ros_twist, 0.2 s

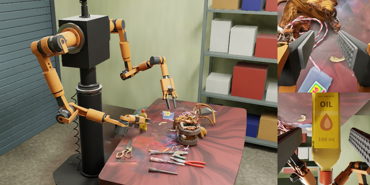R 339 67 80, 1 91 -42, -100 2 1, 69. L 485 227 129, 34 -43 -84, -78 -63 0, 37. Camera 938 -1681 939, -32 88 -34, 94 34 0

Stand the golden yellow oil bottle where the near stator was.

right_twist: {linear: {x: 0.000, y: -0.024, z: 0.008}, angular: {x: 0.00, y: 0.01, z: -0.01}}
right_gripper: {position: 0.070}
left_twist: {linear: {x: 0.000, y: 0.000, z: 0.000}, angular: {x: 0.00, y: 0.00, z: 0.00}}
left_gripper: {position: 0.038}
